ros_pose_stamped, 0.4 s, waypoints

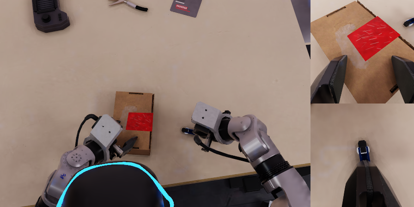R 265 -182 23, 29 54 -79, 87 -49 -2, 0. L 273 -4 65, 54 -64 -55, -76 -65 1, 56. Camera 23 -39 815, 39 -6 -92, -12 -99 1
right_pose: {position: {x: 0.2650, y: -0.1825, z: 0.0234}, orientation: {x: -0.817, y: -0.477, z: -0.276, w: 0.172}}
right_gripper: {position: 0.0000}
left_pose: {position: {x: 0.2733, y: -0.0041, z: 0.0653}, orientation: {x: 0.799, y: -0.366, z: 0.432, w: 0.201}}
left_gripper: {position: 0.0558}

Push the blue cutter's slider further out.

right_pose: {position: {x: 0.2539, y: -0.2017, z: 0.0112}, orientation: {x: -0.833, y: -0.463, z: -0.250, w: 0.171}}
left_pose: {position: {x: 0.2692, y: -0.0013, z: 0.0562}, orientation: {x: 0.811, y: -0.365, z: 0.412, w: 0.200}}
left_gripper: {position: 0.0565}
